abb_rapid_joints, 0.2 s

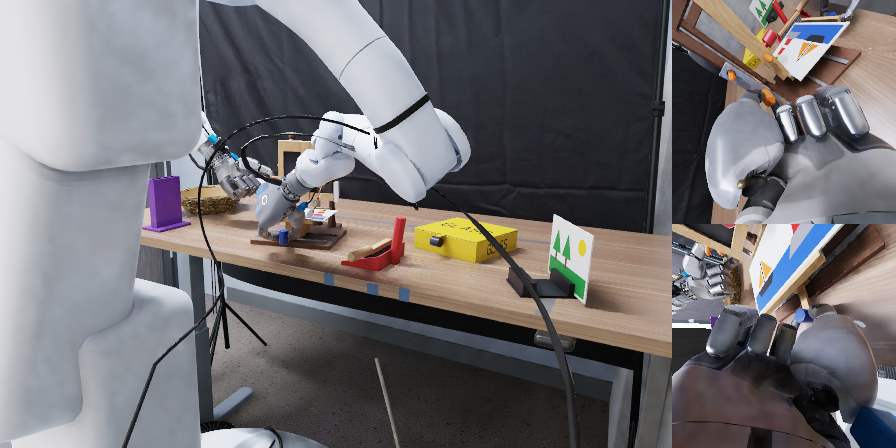R joints -50 -42 -40 -129 -141 50 -20, 366 44 40, 74 19 -64, 25 -97 0, 18, tips -45 -152 233, -41 -177 233, -20 -146 137, 1 -147 132, 19 -153 122. L joints -15 61 98 -74 -96 41 -28, 549 198 119, 7 -100 0, 1 0 -100, 14, tips -32 158 229, -31 181 231, -8 146 136, 12 148 131, 31 154 121. Camera -554 -615 336, 85 48 -23, 50 -87 1
T_ROB_R: MoveAbsJ [-50.0,-42.3,-40.1,-129.1,-141.3,50.5,-19.8], vmax, fine, tool0;
T_ROB_R: g_MoveTo 18.1;
T_ROB_R: Set_thumb [-44.8,-152.1,233.1];
T_ROB_R: Set_index [-41.4,-177.0,233.3];
T_ROB_R: Set_middle [-20.3,-145.7,137.0];
T_ROB_R: Set_ring [0.6,-146.8,132.2];
T_ROB_R: Set_little [19.5,-153.4,121.9];
T_ROB_L: MoveAbsJ [-15.2,61.3,98.3,-74.1,-96.0,41.1,-27.6], vmax, fine, tool0;
T_ROB_L: g_MoveTo 14.2;
T_ROB_L: Set_thumb [-31.5,157.6,229.4];
T_ROB_L: Set_index [-31.3,181.1,231.0];
T_ROB_L: Set_middle [-7.9,146.2,136.5];
T_ROB_L: Set_ring [12.5,147.8,130.6];
T_ROB_L: Set_little [31.0,153.5,120.7];

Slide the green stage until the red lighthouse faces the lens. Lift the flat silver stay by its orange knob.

T_ROB_R: MoveAbsJ [-50.1,-42.1,-40.1,-129.0,-141.2,50.4,-19.9], vmax, fine, tool0;
T_ROB_R: g_MoveTo 0.0;
T_ROB_R: Set_ring [0.5,-146.8,132.2];
T_ROB_L: g_MoveTo 0.0;
T_ROB_L: Set_thumb [-31.6,157.5,229.4];
T_ROB_L: Set_index [-31.2,181.0,231.0];
T_ROB_L: Set_middle [-7.9,146.3,136.3];
T_ROB_L: Set_ring [12.4,147.8,130.5];
